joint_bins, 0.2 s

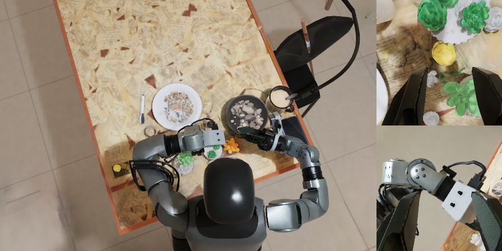R joints -26 -42 5 1 85 51 54, 250 -60 201, 22 96 17, 52 3 -86, 44. L joints -78 43 -63 -21 -46 91 -30, 230 68 68, -1 -13 -99, -99 -16 3, 38. Camera -29 98 1311, 26 1 -97, 2 -100 0

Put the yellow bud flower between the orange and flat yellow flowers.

128 128 128 128 128 128 128 141 136 130 128 128 131 124 133 120
